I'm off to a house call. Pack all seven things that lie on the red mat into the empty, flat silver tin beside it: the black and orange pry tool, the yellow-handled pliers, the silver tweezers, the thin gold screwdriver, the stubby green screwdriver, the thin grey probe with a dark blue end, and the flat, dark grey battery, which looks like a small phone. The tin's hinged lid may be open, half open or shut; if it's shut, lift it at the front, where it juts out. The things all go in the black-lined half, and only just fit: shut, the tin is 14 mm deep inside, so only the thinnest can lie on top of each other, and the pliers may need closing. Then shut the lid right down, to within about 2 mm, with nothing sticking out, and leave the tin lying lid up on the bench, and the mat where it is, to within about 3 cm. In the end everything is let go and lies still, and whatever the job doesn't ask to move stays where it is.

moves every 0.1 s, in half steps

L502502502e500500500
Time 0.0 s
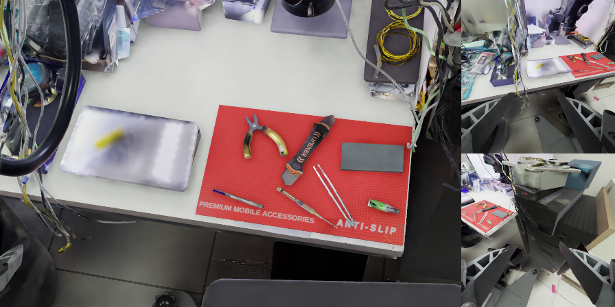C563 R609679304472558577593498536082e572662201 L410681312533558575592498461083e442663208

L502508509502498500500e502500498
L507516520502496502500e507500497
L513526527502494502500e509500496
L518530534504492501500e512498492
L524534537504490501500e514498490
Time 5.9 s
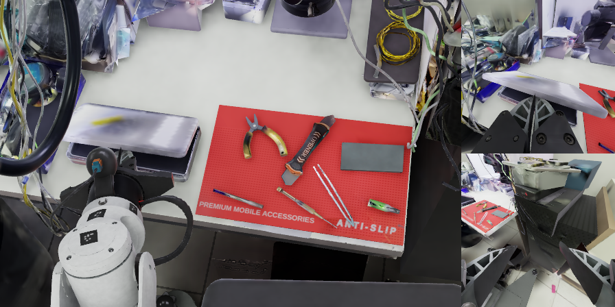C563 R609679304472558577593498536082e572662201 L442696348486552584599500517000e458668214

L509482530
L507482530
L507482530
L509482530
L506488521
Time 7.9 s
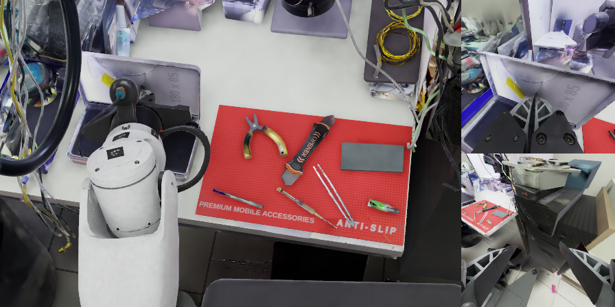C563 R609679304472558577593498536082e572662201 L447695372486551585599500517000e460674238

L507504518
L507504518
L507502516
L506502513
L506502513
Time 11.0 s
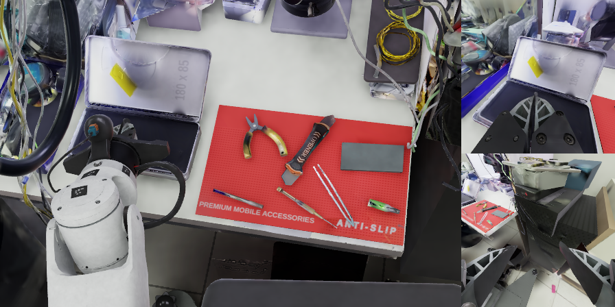C563 R609679304472558577593498536082e572662201 L439703359493555583599494512000e457672226

L434506341487510502500e480454366
L446490343487512506500e481442370
L462480357487516506500e483434383
L476476379486516508500e485436404
L487478408488512508500e491444429
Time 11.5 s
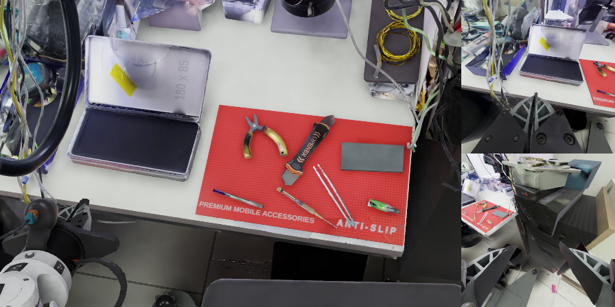C563 R609679304472558577593498536082e572662201 L430699328501562579600497500000e453660200

L495486442493508505500e494462456
L497496473e497482481
L498500491
hold
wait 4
R495498507500498500500e506500503
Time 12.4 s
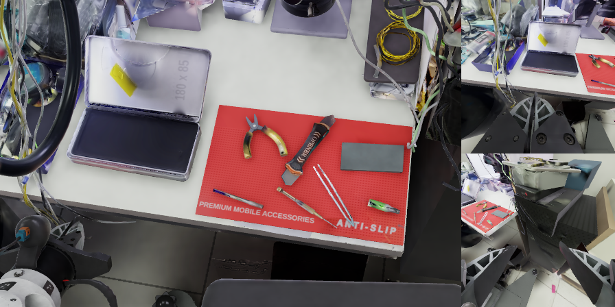C563 R609679305471558577593498536082e574662202 L429697320503564577600499497000e452655195

R476494528500488500500e522502514
R453486556502478500500e543504530
R431482575500468500500e563504544
R416482582496460497500e577498557
R404486578493456493500e586490565
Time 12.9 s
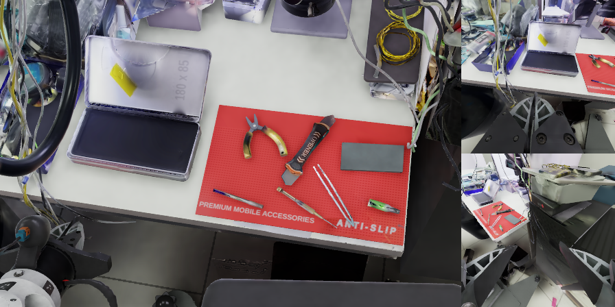C563 R596676318456559568583498555082e585662210 L429697320503564577600499497000e452655194

R401492563490456488500e589478569
R408500546485456483500e588468571
R423512530482460478500e586456573
R443520514478464474500e579448568
R465528500479470472500e568444560
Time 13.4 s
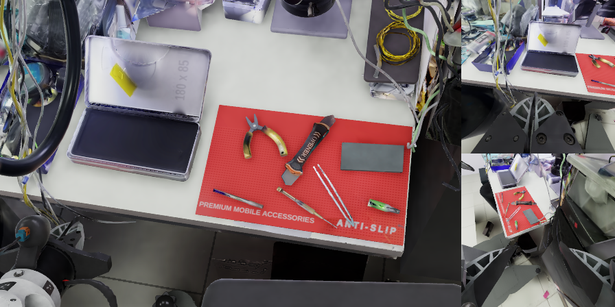C563 R574678329448577537555497583082e608652228 L429697320503564577600499497000e452655194

R485528491480478474500e556444547
R501528486482484476500e544448537
R510522488485490481500e532458526
R510514492490496488500e519474516
R505506497497498495500e507490507
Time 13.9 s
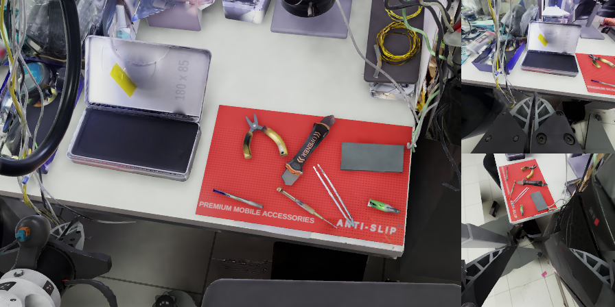C563 R574683326458588522546500589082e617642236 L429697320503564577600499497000e452655194

hold
hold
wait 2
R498502502e499500504
R489508506498500502500e498504510
R477514512497498504500e494510519
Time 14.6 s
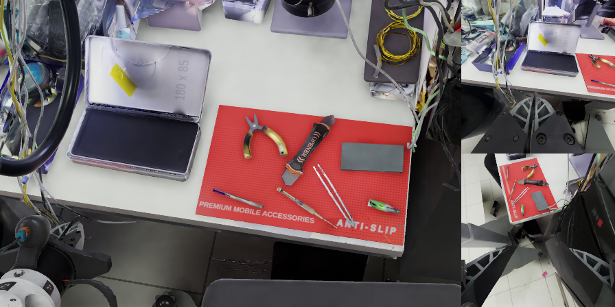C563 R573684326458588521545501589082e617642237 L429697320503564577600499497000e452655194

R466520518499496506500e489516526
R455524524497494507500e487518534
R444528526497492507500e486518544
R435530531497492507500e482518552
R425532529495488505500e479516559
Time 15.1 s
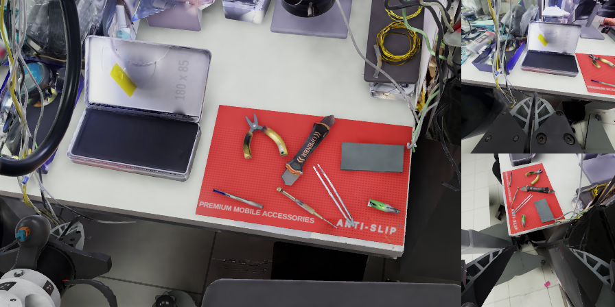C563 R559692332451586515539507592082e613646248 L429697320503564577600499497000e452655194

R423532530496486501500e477512567
R423532532496484499500e477506571
R423530530497482495500e476500575
R428528527500480492500e476492575
R438528527500480488500e476486573
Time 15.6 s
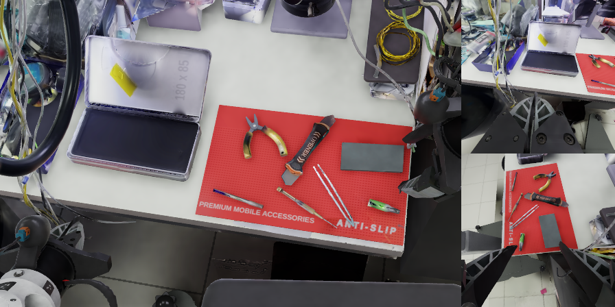C563 R541700339453588505525508597082e607647266 L429697320503564577600499497000e452655194

R450528527501482484500e474480573
R460524527503482482500e477474567
R475522526504484480500e478470561
R485518526504486480500e480470553
R493514525505488483500e481472545
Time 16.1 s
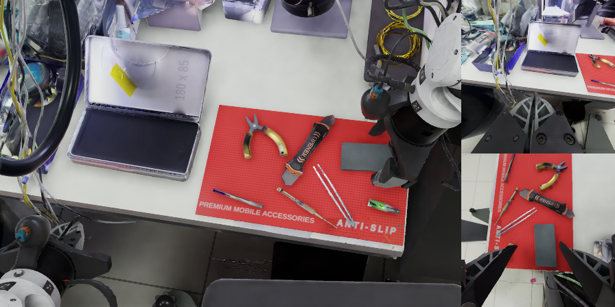C563 R533707346467594501512503599082e602641281 L429697320503564577600499497000e452655194

R500512524505490485500e485474536
R503508519505494487500e489480526
R502502511503496493500e493488515
R501500504e497494506
hold
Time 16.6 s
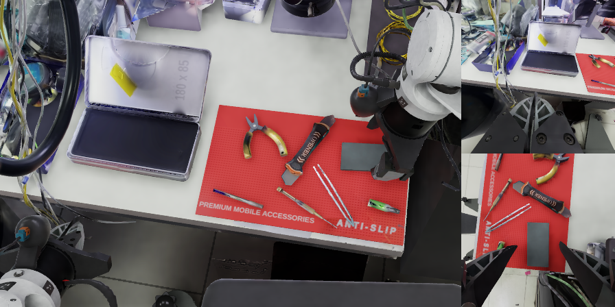C563 R533708348474597502507500600082e600637286 L429697320503564577600499497000e452655194

hold
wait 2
R500512500e496504499
R502532500e493514497
R503540496498502500500e493516495
R503524496e496510497
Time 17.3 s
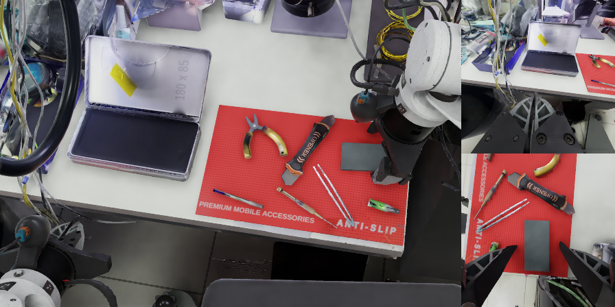C563 R534713349474597502508500600082e599639285 L429697320503564577600499497000e452655194

R501508496
hold
hold
hold
R498502498500500500460
R498502498500500500460
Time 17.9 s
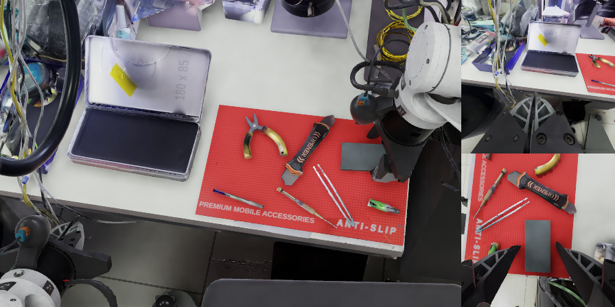C563 R534713349474596502508500600061e599639285 L429697320503564577600499497000e452655194

R500502500500500500460
R502502500500500500460
R502500500500500500460
R502500500500500500460
R502500500500500500460
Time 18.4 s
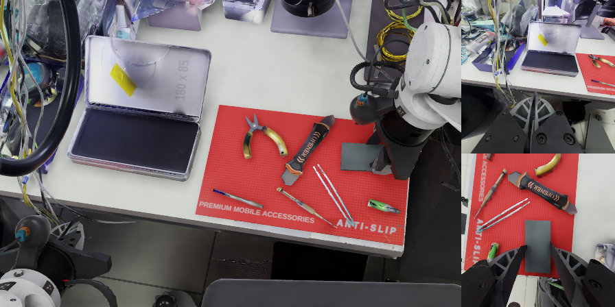C563 R534713348474596502508500600045e599639285 L429697320503564577600499497000e452655194

R498490500
R494478497
R493468497
R492466499
R494474501
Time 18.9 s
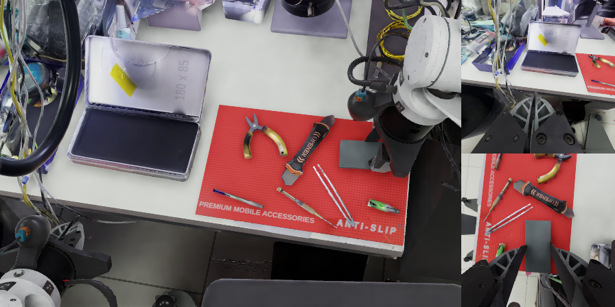C563 R533709348474597502508500600045e600638285 L429697320503564577600499497000e452655194

R488478498
R483478493
R478476490e502482511
R476476489e502482511
R481476490
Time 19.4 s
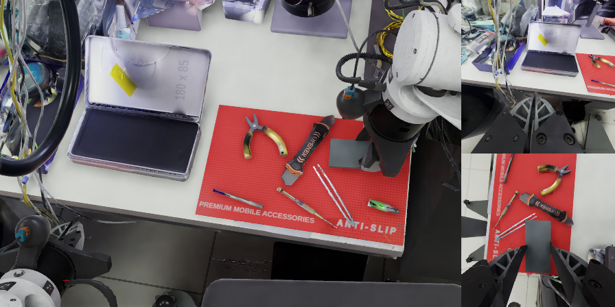C563 R529704346474597502508500600045e600635287 L429697320503564577600499497000e452655194

R485482493
R481482490
R478480488
R474478487
R474478487
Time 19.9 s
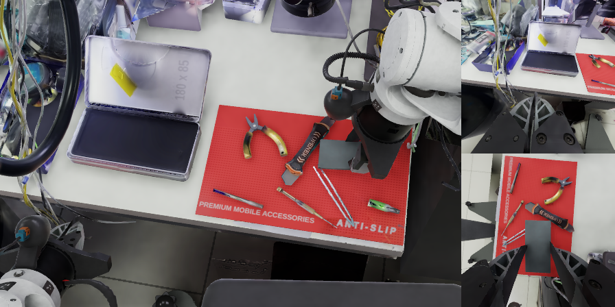C563 R525701344474597502509500600045e599634288 L429697320503564577600499497000e452655194

R474478487
R474478487e497482514
R476478487e497480514
R479478490
R476478489
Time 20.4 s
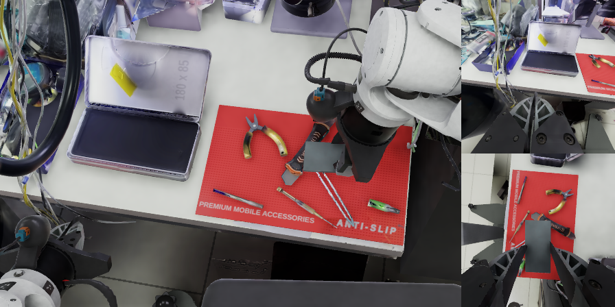C563 R519696341474597502509500600045e598631291 L429697320503564577600499497000e452655194

R474478487
R474478485
R476478485
R476478487
R479478490e501382541
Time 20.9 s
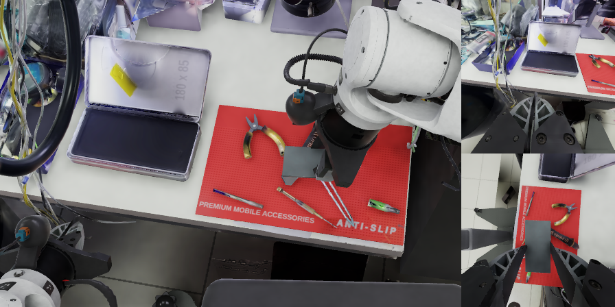C563 R512692337471596500508502600045e598625294 L429697320503564577600499497000e452655194

R498486500503502493490e499414528
R507492505503500494490
R500498498
hold
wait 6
R496502501e495500503
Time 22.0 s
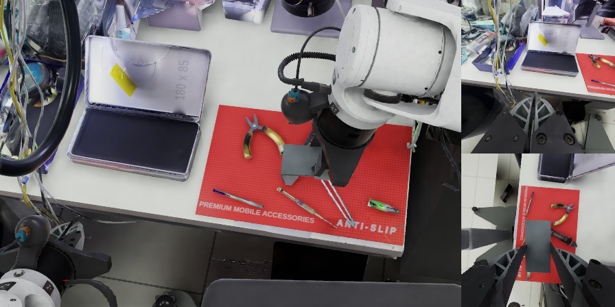C563 R512691337474596502508500600045e596616298 L429697320503564577600499497000e452655194

R481510505498500500490e479500512
R461520511494500499490e456502526
R444530518492500499490e437504535
R431536522492500499490e419504540
R418540523492500499490e403502539
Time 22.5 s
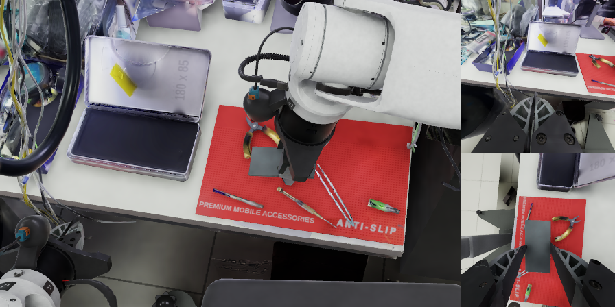C563 R498697340474596495508507599045e583616304 L429697320503564577600499497000e452655194

R409538528493502497490e389500536
R405536529497504495490e381498529
R400528532e379494518
R401520530505504497490e378492508
R402510533509504498490e383492496
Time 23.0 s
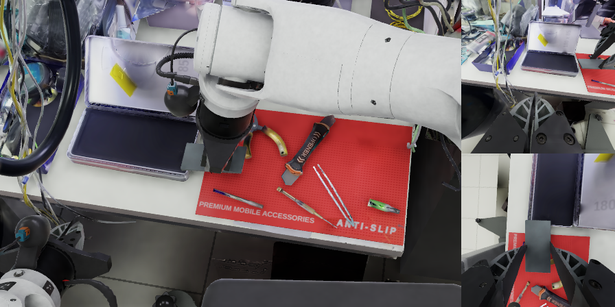C563 R472704346476597495511508599045e553615310 L429697320503564577600499497000e452655194

R405502529510504500490e392492488
R414494527510504502490e406492482
R429488521510502502490e422492481
R446486516510502502490e444494483
R467490512506502501490e465496489
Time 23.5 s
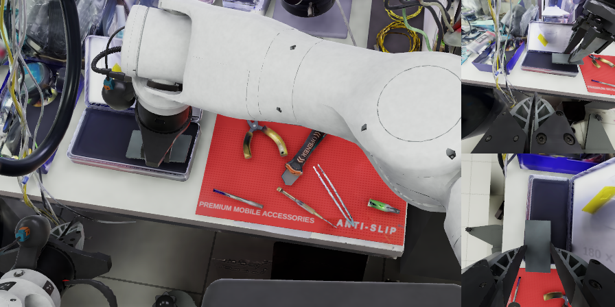C563 R454702350474597503513501599045e533614306 L429697320503564577600499497000e452655194

R487496506e485500495
hold
hold
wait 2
R498518498e495512495
R499550496e484530487
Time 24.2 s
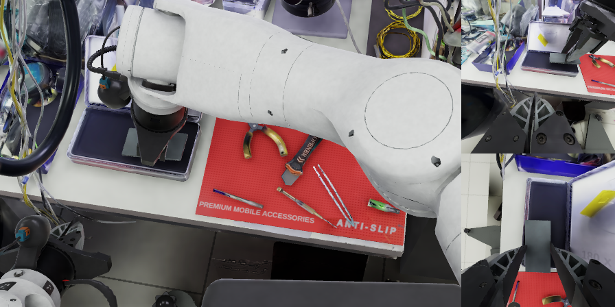C563 R453704351474596503513500599045e531615305 L429697320503564577600499497000e452655194

R499560494e483536485
R503534496e489520492
R500508498
hold
hold
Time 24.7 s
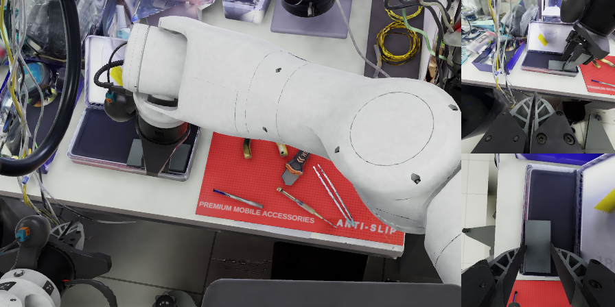C563 R453710350474597503513501599045e529619303 L429697320503564577600499497000e452655194

hold
R500500500502500500514
R500500500502500500505
hold
hold
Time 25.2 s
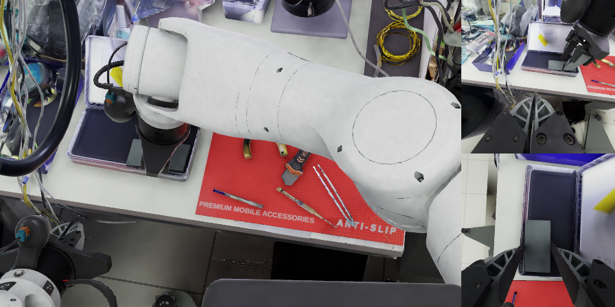C563 R453710351474596504513500599050e530618304 L429697320503564577600499497000e452655194

hold
hold
hold
R500488502
R500476502
R500470502
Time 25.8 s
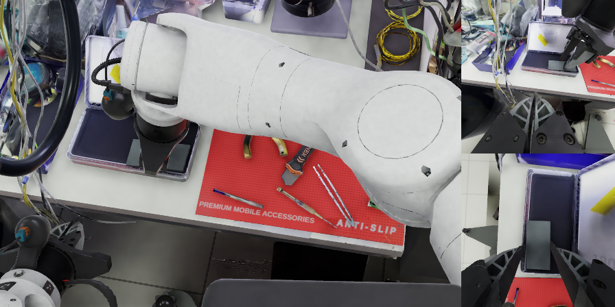C563 R453708350474596503513500599050e530617304 L429697320503564577600499497000e452655194

R500470502
R500470502
R500474502
R499486504
R500496502
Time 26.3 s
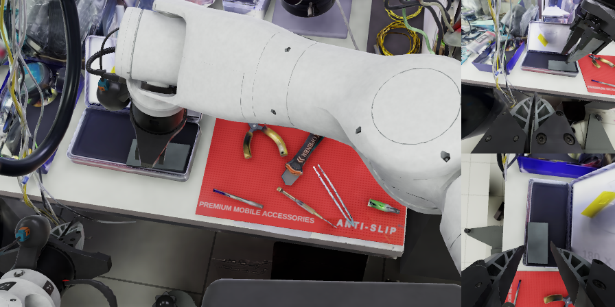C563 R453702350474596504513500599050e532614306 L429697320503564577600499497000e452655194

hold
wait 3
R499500504e496500499
R495502505502500502500e500500500
R491504506505498507500e508502501
R488508508508498510500e515506505
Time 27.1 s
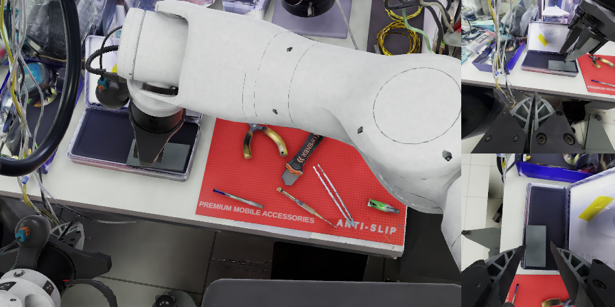C563 R451702352471595506513497599050e533614306 L429697320503564577600499497000e452655194

R486512508510500512500e521508506
R481512505511500516500e525510507
R479510506512502521500e531510508
R479506506512506523500e533512506
R480504507512508525500e535514507
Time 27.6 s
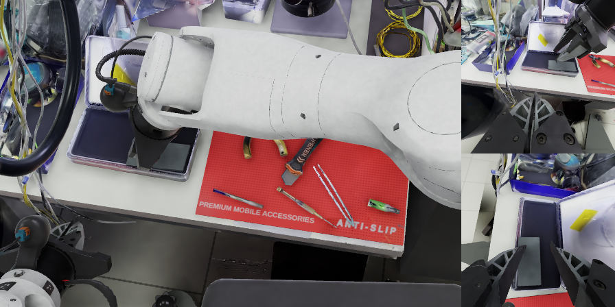C563 R446703356454587519518488598050e541616308 L429697320503564577600499497000e452655194

R484500507511512527500e540516505
R492496509511520527500e542516504
R501492506509524526500e544516504
R511492506507528526500e544514502
R525492509505534525500e547516501
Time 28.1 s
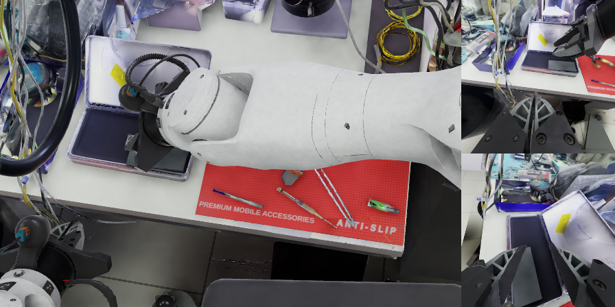C563 R446700360441570540544485589050e552620309 L429697320503564577600499497000e452655194

R540494505502538523500e547516499
R552498504498540520500e545514496
R565504500497542516500e543514496
R578512496496546511500e542514494
R584518487492546509500e540514493
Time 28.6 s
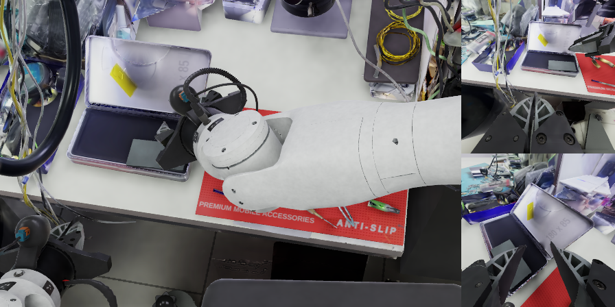C563 R463699363453562563577495563050e564623308 L429697320503564577600499497000e452655194

R589522480489542506500e538512491
R590524474487540502500e536510491
R589524470488538500500e532510492
R578524466488534498500e526508491
R571524467489528496500e522508492
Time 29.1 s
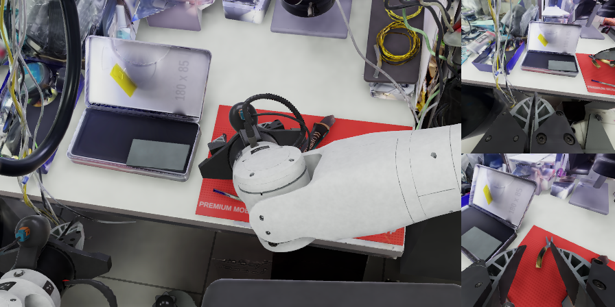C563 R486705357477569569595500532050e572625306 L429697320503564577600499497000e452655194

R557520468490522498500e520506493
R543514476494516499500e513504494
R523510484496510499500e507504497
R508506491e500502498
R501504496
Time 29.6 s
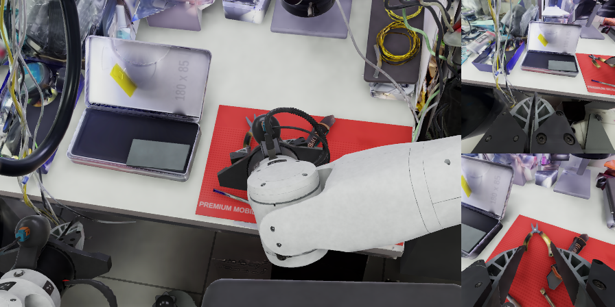C563 R493707353485572568598500522050e575626305 L429697320503564577600499497000e452655194

hold
hold
hold
R498506502500500500530
R497510504500500500530
R499510506500500500518
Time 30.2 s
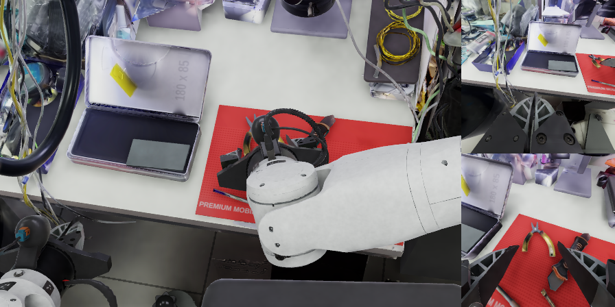C563 R493708353485572568598500521077e574626305 L429697320503564577600499497000e452655194

R499510506
R499508506
R497508504
R497508504
R498508502
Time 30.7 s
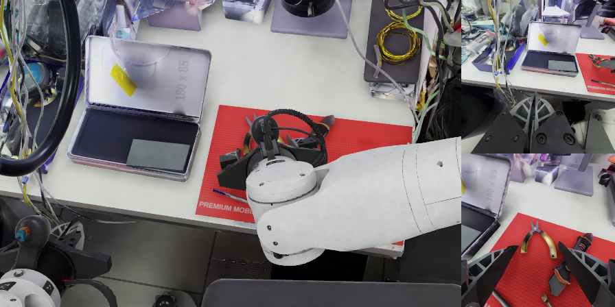C563 R493710354485572568598500521079e573627305 L429697320503564577600499497000e452655194

R500508502
R500508502
R500508502
R498508502
R498508502
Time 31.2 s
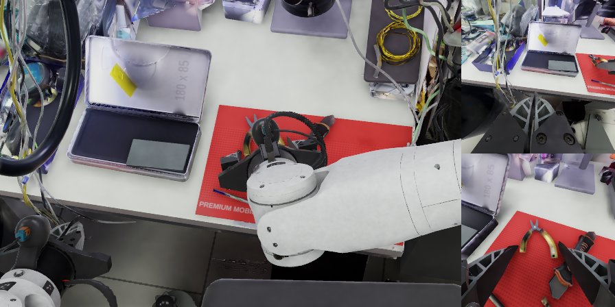C563 R493712354485572568598500521079e573628305 L429697320503564577600499497000e452655194

R498508502
R500508502
R500504502
hold
hold
hold
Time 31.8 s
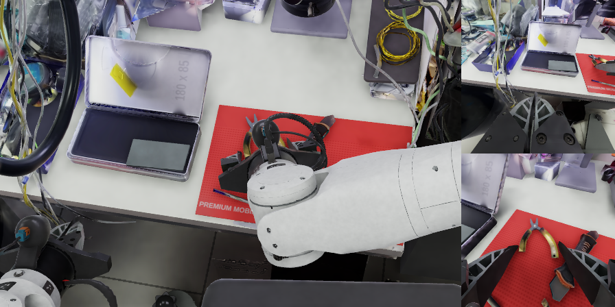C563 R493713354485572568598500521079e572629304 L429697320503564577600499497000e452655194

R498500500500498500460
R498500500500498500460
R500500500500500498460
R500500500500500500460
R500500500500500500461
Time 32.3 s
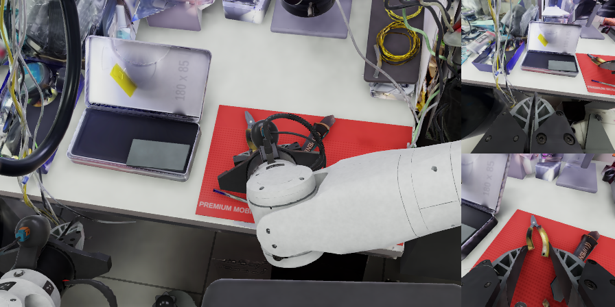C563 R493713354485572568598500522040e572629305 L429697320503564577600499497000e452655194

R502500500500500500462
R502500500500500500462
R500488500
R500476500
R500468502
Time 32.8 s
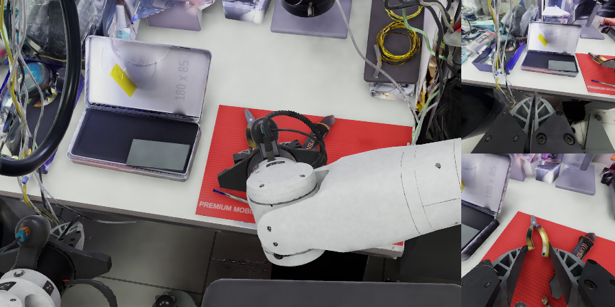C563 R493711354485572568598500522039e573627305 L429697320503564577600499497000e452655194

R500468502
R500468502
R500468502
R500472502
R500472502
